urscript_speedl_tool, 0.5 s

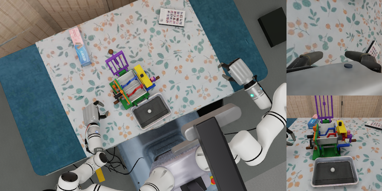R 382 1185 248, -56 81 16, -51 -49 70, 41, tips -11 66 131, -10 129 138, -17 87 81, -34 86 77, -53 91 74. L -195 1292 71, 58 78 24, -54 13 83, 30, tips -5 68 134, -4 122 141, 7 85 85, 25 87 81, 44 93 78. Camera 1385, 0 99 11, 100 0 0

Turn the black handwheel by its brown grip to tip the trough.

speedl(in_tool([0.000, 0.000, 0.000, 0.00, 0.00, 0.00]), a=5) # right
rq_move(138) # right
set_thumb([0.000, 0.000, 0.000]) # right
set_index([0.000, 0.000, 0.000]) # right
set_middle([0.000, 0.000, 0.000]) # right
set_ring([0.000, 0.000, 0.000]) # right
set_little([0.000, 0.000, 0.000]) # right
speedl(in_tool([0.093, -0.091, -0.258, -0.66, 0.21, 0.50]), a=5) # left
rq_move(162) # left
set_thumb([0.000, 0.000, 0.000]) # left
set_index([0.000, 0.000, 0.000]) # left
set_middle([0.000, 0.000, 0.000]) # left
set_ring([0.000, 0.000, 0.000]) # left
set_little([0.000, 0.000, 0.000]) # left
